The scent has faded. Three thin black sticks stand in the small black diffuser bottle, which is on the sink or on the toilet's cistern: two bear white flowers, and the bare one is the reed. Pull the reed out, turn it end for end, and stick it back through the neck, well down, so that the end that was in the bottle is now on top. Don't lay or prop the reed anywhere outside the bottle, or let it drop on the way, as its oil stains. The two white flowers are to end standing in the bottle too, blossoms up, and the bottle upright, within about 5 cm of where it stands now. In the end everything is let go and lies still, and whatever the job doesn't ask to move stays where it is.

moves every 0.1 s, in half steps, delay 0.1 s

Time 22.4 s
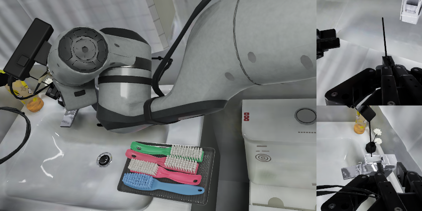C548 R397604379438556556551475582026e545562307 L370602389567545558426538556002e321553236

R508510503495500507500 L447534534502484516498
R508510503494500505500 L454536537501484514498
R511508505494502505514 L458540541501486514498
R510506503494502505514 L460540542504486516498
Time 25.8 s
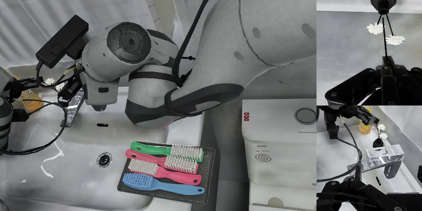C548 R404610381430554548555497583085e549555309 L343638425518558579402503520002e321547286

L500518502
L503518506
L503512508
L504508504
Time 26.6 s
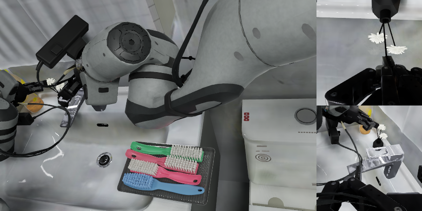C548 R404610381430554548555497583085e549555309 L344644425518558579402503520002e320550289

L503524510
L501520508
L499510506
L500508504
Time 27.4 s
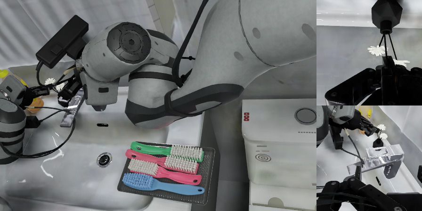C548 R404610381430554548555497583085e549555309 L345650427518558579402503520002e318555293

L500508504
hold
hold
hold
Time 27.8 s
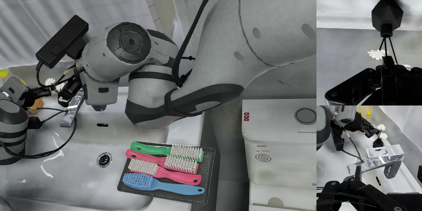C548 R404610381430554548555497583085e549555309 L345652427518558579402503520002e317557294

L500496500500500502518
L500496500500500502518
L499494494500500500516
L497492490500500500506
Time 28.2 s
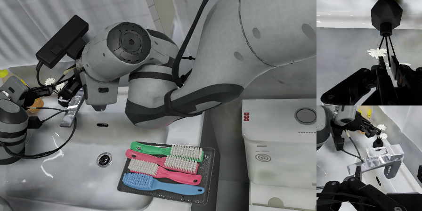C548 R404610381430554548555497583085e549555309 L345651427518558580402502520017e317556293

L493478477
L492464465
L493454450498500498525
L490450445498500498525
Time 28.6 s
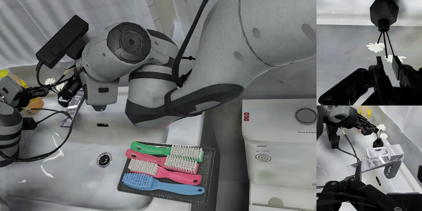C548 R404610381430554548555497583085e549555309 L344646423517558580402502520022e318553288

L490450447500502500540
L493452448500502500540
L496466462498500500540
L497478474498500500536
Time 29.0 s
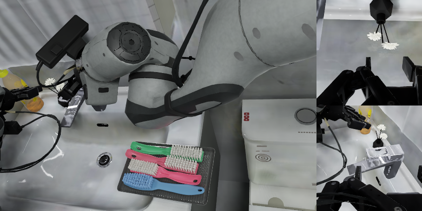C548 R404610381430554548555497583085e549555309 L341637413518558580402502520056e320545275

L503490492500500500527
L502498496500500498518
L502502496500500500508
L500500498
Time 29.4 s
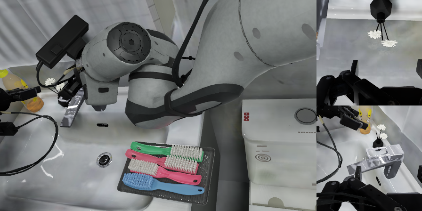C548 R404610381430554548555497583085e549555309 L341635411517558580402502520088e322543271

hold
hold
hold
hold
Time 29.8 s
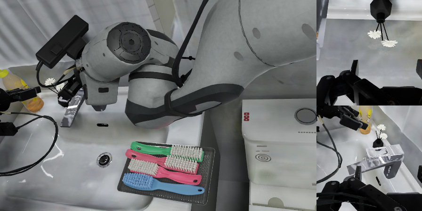C548 R404610381430554548555497583085e549555309 L341635411517558580402502520088e322543271

hold
hold
hold
hold
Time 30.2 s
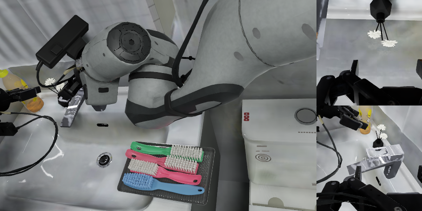C548 R404610381430554548555497583085e549555309 L341635411517558580402502520088e322543271

hold
hold
hold
hold
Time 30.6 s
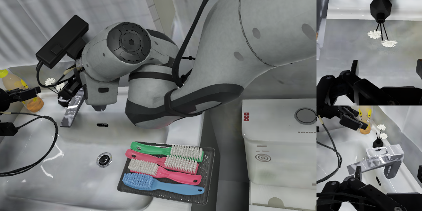C548 R404610381430554548555497583085e549555309 L341635411517558580402502520088e322543271

done
